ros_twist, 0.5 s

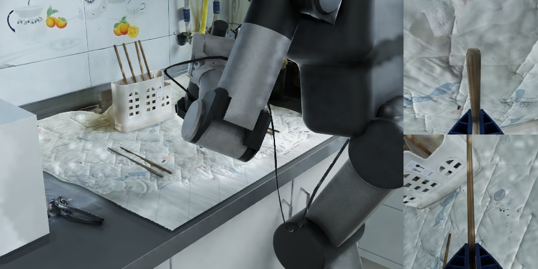R 413 -76 144, 69 21 -70, -30 -79 -53, 5. L 334 89 69, 45 -22 -87, 56 82 9, 5. Camera -484 978 547, 62 -69 -37, -75 -67 0

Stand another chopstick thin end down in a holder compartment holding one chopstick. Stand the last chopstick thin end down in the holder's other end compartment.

right_twist: {linear: {x: 0.104, y: 0.016, z: 0.196}, angular: {x: 1.46, y: 0.08, z: -0.95}}
right_gripper: {position: 0.000}
left_twist: {linear: {x: 0.123, y: 0.002, z: 0.170}, angular: {x: 0.73, y: -0.79, z: -1.28}}
left_gripper: {position: 0.000}
